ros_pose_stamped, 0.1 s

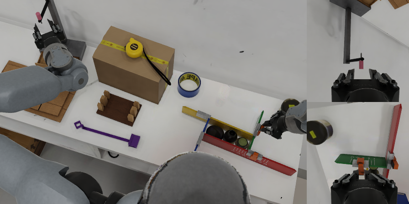R 508 -170 112, 17 32 -93, -99 6 -16, 14. L 524 628 320, 65 69 -31, -73 68 0, 39. Camera -80 18 1300, 42 15 -90, 34 -94 0
right_pose: {position: {x: 0.5081, y: -0.1696, z: 0.1116}, orientation: {x: -0.682, y: 0.707, z: 0.059, w: 0.175}}
right_gripper: {position: 0.0142}
left_pose: {position: {x: 0.5239, y: 0.6280, z: 0.3200}, orientation: {x: -0.323, y: 0.742, z: 0.233, w: 0.540}}
left_gripper: {position: 0.0394}

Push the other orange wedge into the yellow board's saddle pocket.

right_pose: {position: {x: 0.5176, y: -0.1701, z: 0.1110}, orientation: {x: -0.676, y: 0.716, z: 0.085, w: 0.151}}
right_gripper: {position: 0.0000}
left_pose: {position: {x: 0.5241, y: 0.6279, z: 0.3203}, orientation: {x: -0.323, y: 0.742, z: 0.233, w: 0.540}}
left_gripper: {position: 0.0397}
